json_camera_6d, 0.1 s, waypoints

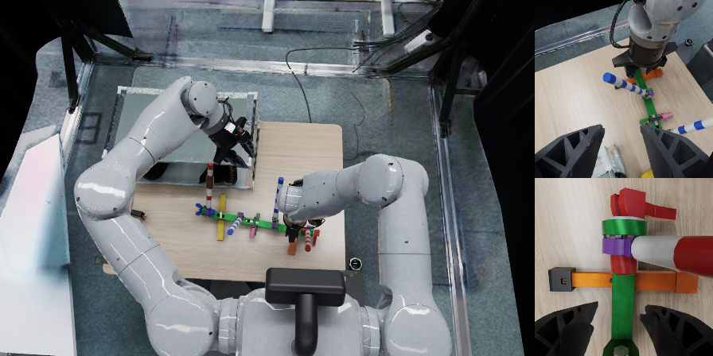R 79 155 1277, 1 38 93, -19 91 -37, 41. L -55 -51 1104, 48 55 69, -46 82 -34, 31. Camera 1304, 0 -38 -92
{"right": {"position": [0.079, 0.155, 1.277], "rotation": [0.982, 0.173, -0.077, -0.189, 0.909, -0.372], "gripper": 0.041}, "left": {"position": [-0.055, -0.051, 1.104], "rotation": [0.747, 0.158, -0.645, -0.463, 0.820, -0.336], "gripper": 0.031}}

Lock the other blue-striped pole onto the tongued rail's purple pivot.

{"right": {"position": [0.079, 0.164, 1.297], "rotation": [0.981, 0.177, -0.073, -0.192, 0.904, -0.381], "gripper": 0.043}, "left": {"position": [-0.054, -0.051, 1.104], "rotation": [0.749, 0.160, -0.643, -0.463, 0.820, -0.336], "gripper": 0.030}}
